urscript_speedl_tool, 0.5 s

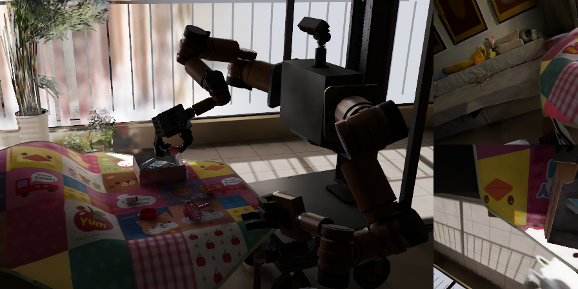R -185 735 1932, 23 94 24, 92 -13 -37, 36, tips -87 -73 148, -116 -136 141, -65 -122 144, -37 -90 42, -19 -109 34. L 103 743 1212, -85 40 -33, -47 -31 83, 151, tips -95 46 167, -184 208 114, -159 232 111, -37 91 42, -19 109 34. Camera 843, 0 34 94, 100 0 0

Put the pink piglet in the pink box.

speedl(in_tool([-0.008, -0.004, 0.025, 0.00, 0.00, 0.00]), a=5) # right
rq_move(198) # right
set_thumb([0.000, 0.000, 0.000]) # right
set_index([0.000, 0.000, 0.000]) # right
set_middle([0.000, 0.000, 0.000]) # right
set_ring([0.000, 0.000, 0.000]) # right
set_little([0.000, 0.000, 0.000]) # right
speedl(in_tool([0.000, 0.000, 0.000, 0.00, 0.00, 0.00]), a=5) # left
rq_move(0) # left
set_thumb([0.000, 0.000, 0.000]) # left
set_index([0.000, 0.000, 0.000]) # left
set_middle([0.000, 0.000, 0.000]) # left
set_ring([0.000, 0.000, 0.000]) # left
set_little([0.000, 0.000, 0.000]) # left
